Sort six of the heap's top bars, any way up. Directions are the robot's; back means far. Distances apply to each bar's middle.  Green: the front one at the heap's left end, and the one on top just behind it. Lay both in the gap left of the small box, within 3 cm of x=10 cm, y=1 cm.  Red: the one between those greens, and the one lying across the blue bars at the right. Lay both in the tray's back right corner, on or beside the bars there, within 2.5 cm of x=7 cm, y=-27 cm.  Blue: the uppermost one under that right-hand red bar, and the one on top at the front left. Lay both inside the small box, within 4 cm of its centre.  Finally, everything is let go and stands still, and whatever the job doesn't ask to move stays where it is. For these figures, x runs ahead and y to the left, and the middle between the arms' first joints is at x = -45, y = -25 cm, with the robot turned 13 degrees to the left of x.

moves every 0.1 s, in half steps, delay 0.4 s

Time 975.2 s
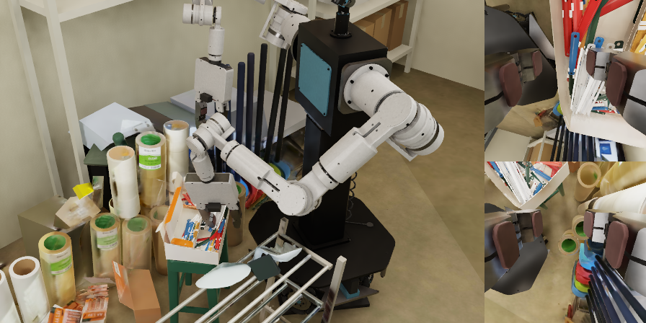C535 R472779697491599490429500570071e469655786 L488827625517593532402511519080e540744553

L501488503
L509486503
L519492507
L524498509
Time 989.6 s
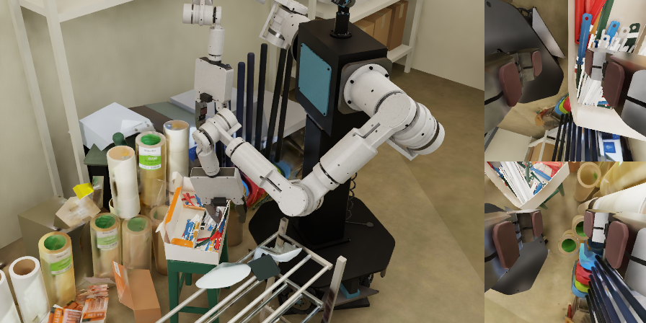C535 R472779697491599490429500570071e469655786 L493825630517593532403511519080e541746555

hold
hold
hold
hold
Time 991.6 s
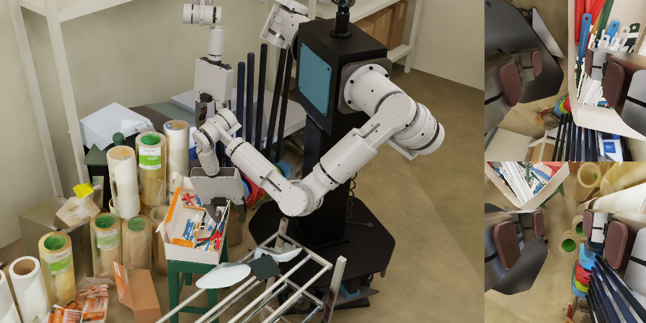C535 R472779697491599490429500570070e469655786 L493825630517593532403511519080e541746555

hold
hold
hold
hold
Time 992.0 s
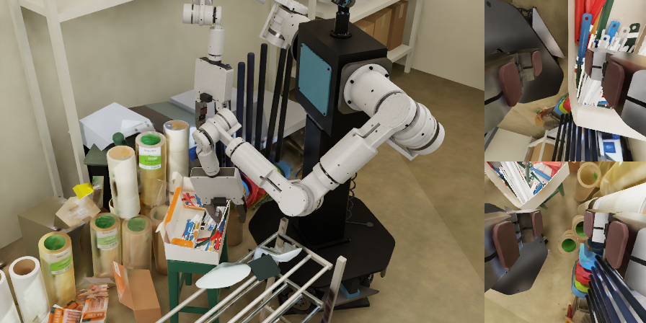C535 R472779697491599490429500570071e469655786 L493825630517593532403511519080e541746555

hold
hold
hold
hold
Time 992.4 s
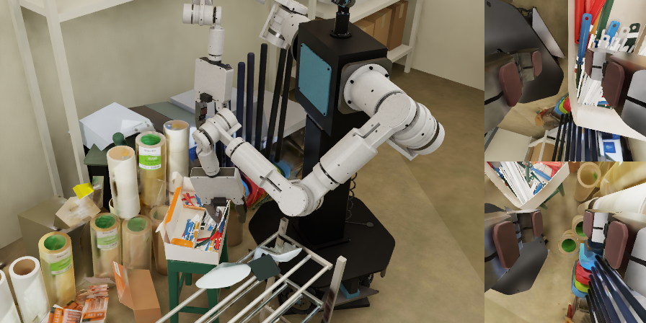C535 R472779697491599490429500570070e469655786 L493825630517593532403511519080e541746555

L510494521
L516488542
L518492556
L520498561
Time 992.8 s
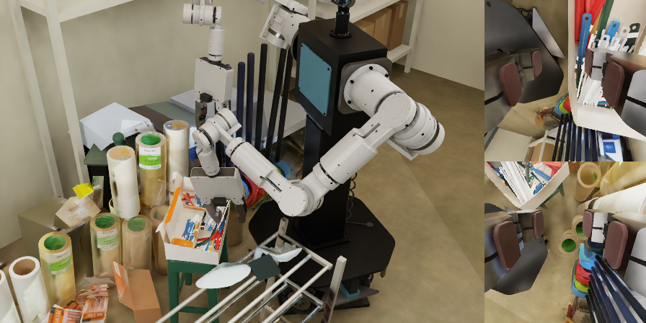C535 R472779697491599490429500570070e469655786 L493825630517593532403511519080e541746556

L516502549
L512504536
L506502517
L502500507
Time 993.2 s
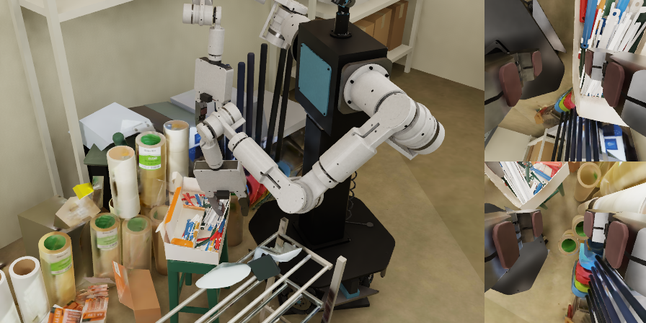C535 R472779697491599490429500570071e469655786 L496823638517593532403512519080e541747559

hold
hold
hold
hold
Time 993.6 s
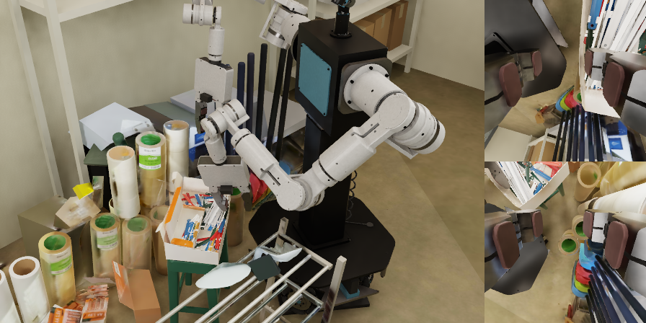C535 R472779697491599490429500570070e469655786 L498824644518593532403512520080e541748563

hold
hold
hold
hold
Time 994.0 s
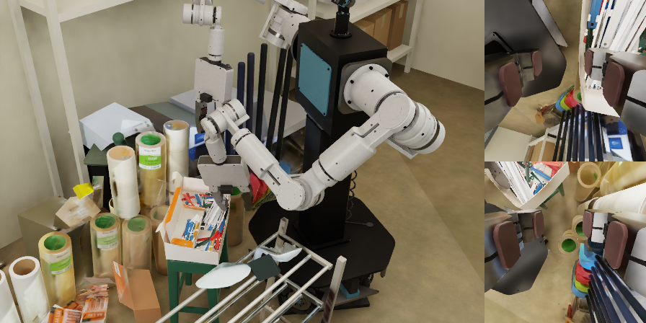C535 R472779697491599490429500570070e469655786 L498824644518593532403512520080e541748563

hold
hold
hold
hold
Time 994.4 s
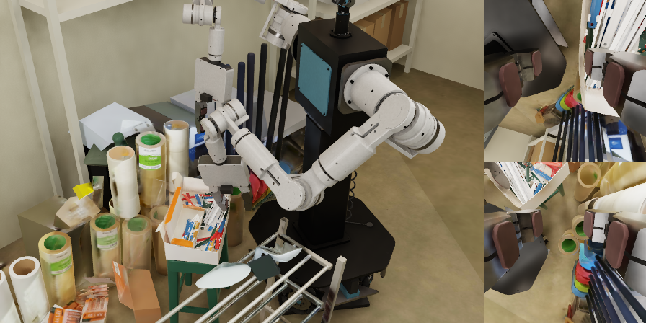C535 R472779697491599490429500570071e469655786 L498824644518593532403512520080e541748563

hold
hold
hold
hold
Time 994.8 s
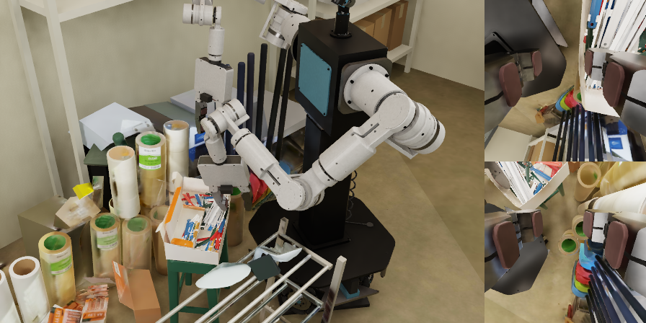C535 R472779697491599490429500570070e469655786 L498824644518593532403512520080e541748563

hold
hold
hold
hold
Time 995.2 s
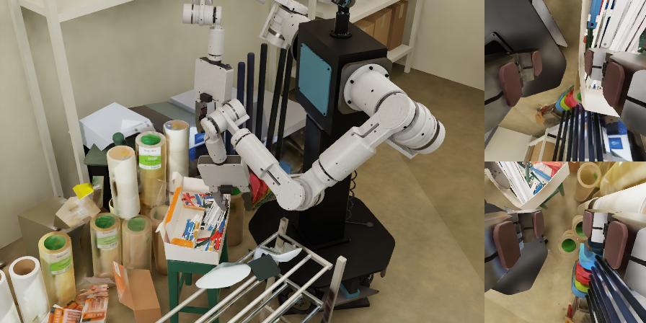C535 R472779697491599490429500570070e469655786 L498824644518593532403512520080e541748563

hold
hold
hold
hold
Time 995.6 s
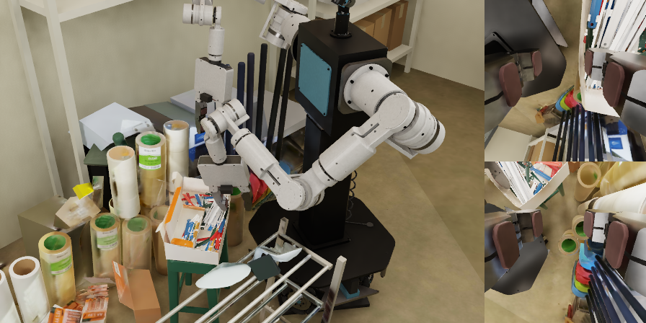C535 R472779697491599490429500570071e469655786 L498824644518593532403512520080e541748563

hold
hold
hold
hold
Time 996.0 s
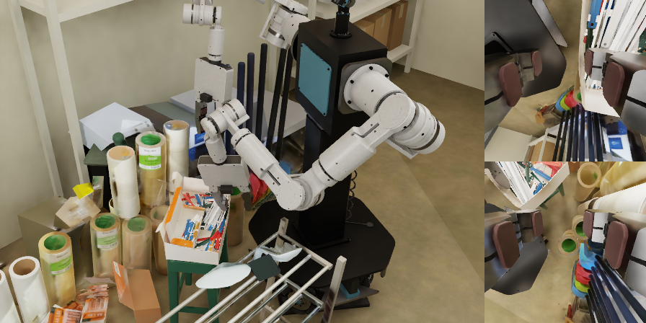C535 R472779697491599490429500570070e469655786 L498824644518593532403512520080e541748563

hold
hold
hold
hold
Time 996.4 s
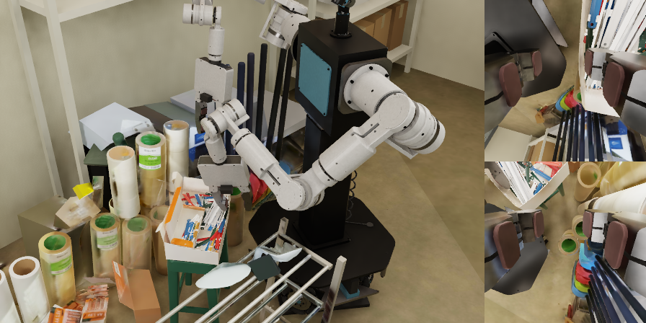C535 R472779697491599490429500570070e469655786 L498824644518593532403512520080e541748563

hold
hold
hold
hold
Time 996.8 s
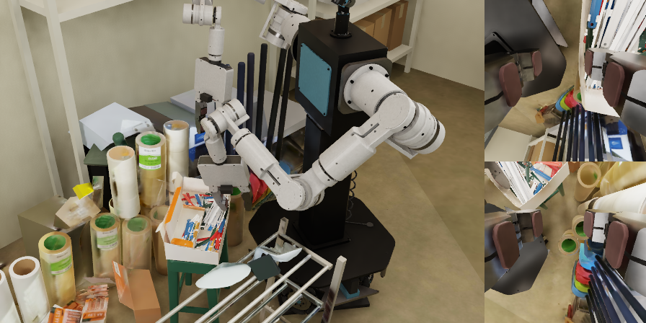C535 R472779697491599490429500570071e469655786 L498824644518593532403512520080e541748563

hold
hold
hold
hold
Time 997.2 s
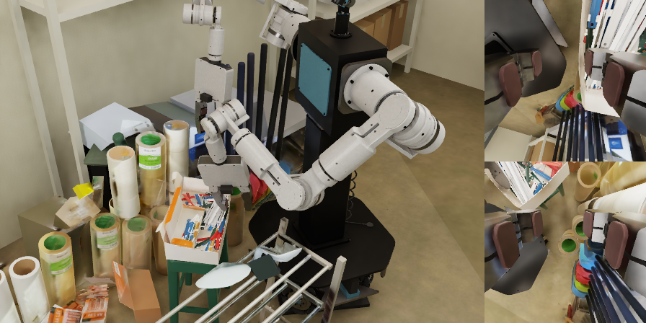C535 R472779697491599490429500570070e469655786 L498824644518593532403512520080e541748563

hold
hold
hold
hold
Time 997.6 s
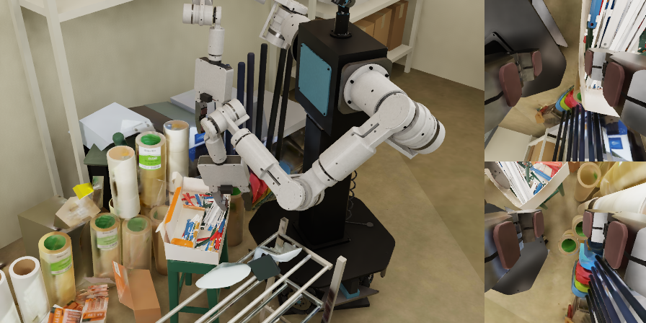C535 R472779697491599490429500570068e469655786 L498824644518593532403512520080e541748563

hold
hold
hold
hold
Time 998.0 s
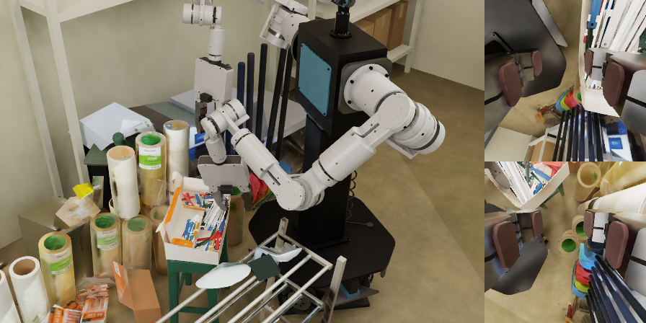C535 R472779697491599490429500570071e469655786 L498824644518593532403512520080e541748563

hold
hold
hold
L501502498
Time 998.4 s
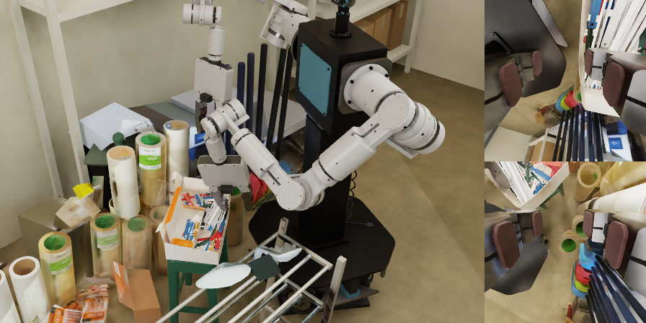C535 R472779697491599490429500570070e469655786 L498824644518593532403512520080e541748563

L499504497
L498506499
L500506500
L500506500
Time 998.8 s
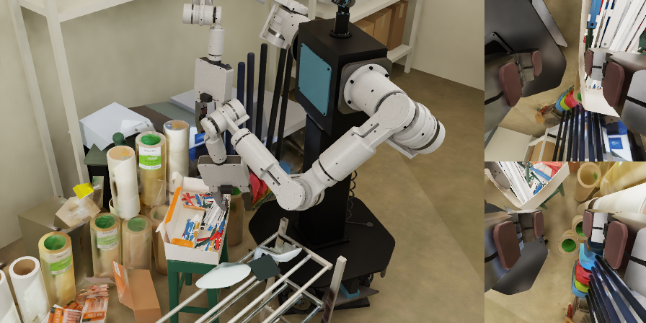C535 R472779697491599490429500570070e469655786 L498824644518593532403512520080e541748563

L498504499
L499504497
L501504498
L500506500
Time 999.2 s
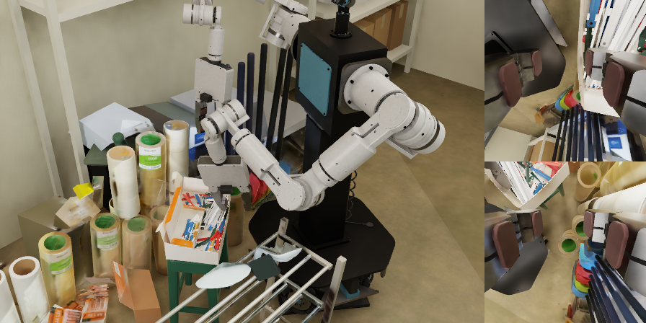C535 R472779697491599490429500570071e469655786 L498824645517593532403511520080e541748563

L500506500
L502506501
hold
hold
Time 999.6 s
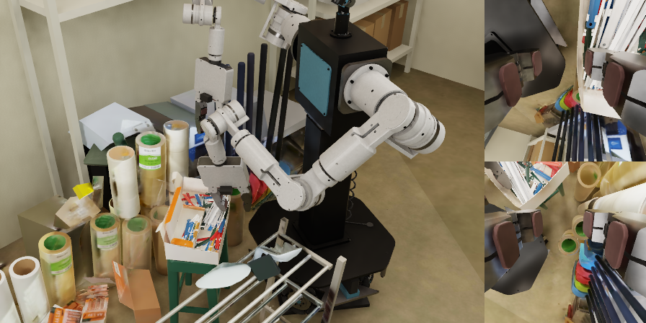C535 R472779697491599490429500570070e469655786 L498825645517593532403511520080e541748563

L500502500
L500504500
L501504498
L501504498
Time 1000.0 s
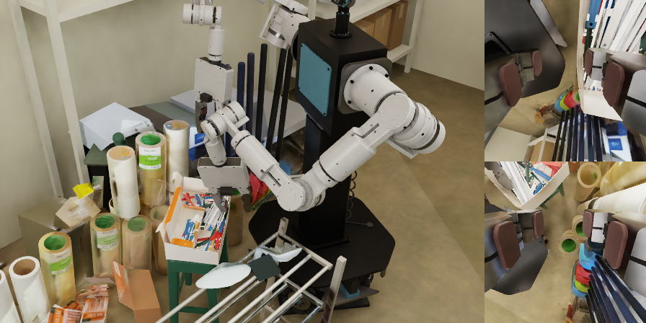C535 R472779697491599490429500570070e469655786 L498826645517593532403511520080e541749563

L500504500
L500504500
L500504500
L500500500
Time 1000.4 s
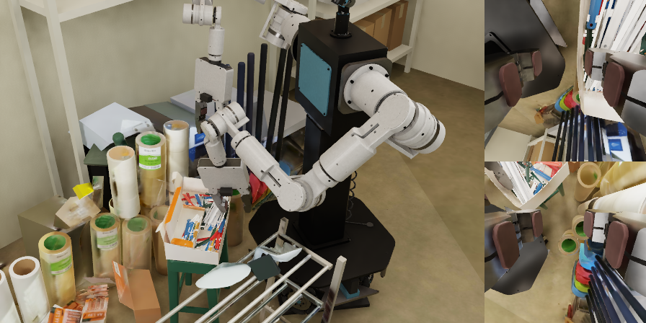C535 R472779697491599490429500570071e469655786 L498827645517593532403511520080e542749563

L500500500
L500500500
L500496500
L501496498
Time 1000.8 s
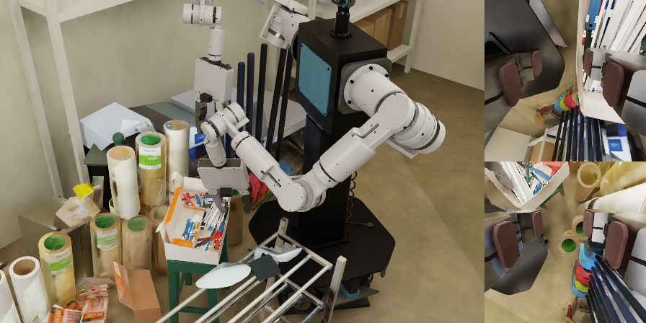C535 R472779697491599490429500570070e469655786 L498827645517593532403511520079e542749563

hold
hold
L499500504
L497500503
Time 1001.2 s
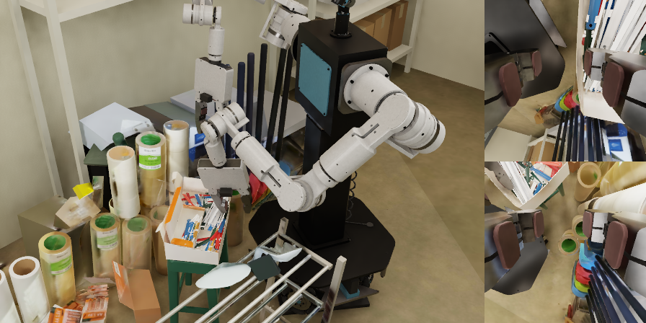C535 R472779697491599490429500570070e469655786 L498827645517593532403511520079e542749563

L497500503
L496498505
L497498503
L497500503
